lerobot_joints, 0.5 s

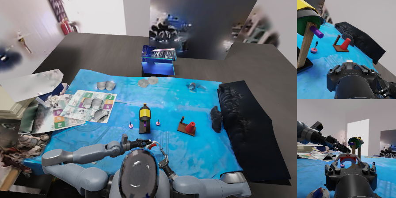R joints -28 19 -86 126 6 38 61, 275 -92 156, 82 57 0, 57 -82 0, 79. L joints 11 -23 54 -131 -89 7 -4, 343 -47 188, 35 -86 -36, -71 -50 50, 20. Camera -56 -20 1242, 62 1 -79, 6 -100 3
{"right_j1.pos": -28.2, "right_j2.pos": 19.1, "right_j3.pos": -86.5, "right_j4.pos": 126.0, "right_j5.pos": 5.6, "right_j6.pos": 37.8, "right_j7.pos": 60.7, "right_grip.pos": 77, "left_j1.pos": 10.7, "left_j2.pos": -23.0, "left_j3.pos": 53.6, "left_j4.pos": -130.7, "left_j5.pos": -89.0, "left_j6.pos": 7.0, "left_j7.pos": -3.7, "left_grip.pos": 19}

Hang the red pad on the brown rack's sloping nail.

{"right_j1.pos": -26.1, "right_j2.pos": 21.2, "right_j3.pos": -85.2, "right_j4.pos": 125.3, "right_j5.pos": 9.5, "right_j6.pos": 36.2, "right_j7.pos": 58.0, "right_grip.pos": 76, "left_j1.pos": 10.7, "left_j2.pos": -23.0, "left_j3.pos": 53.6, "left_j4.pos": -130.7, "left_j5.pos": -89.0, "left_j6.pos": 6.9, "left_j7.pos": -3.7, "left_grip.pos": 7}
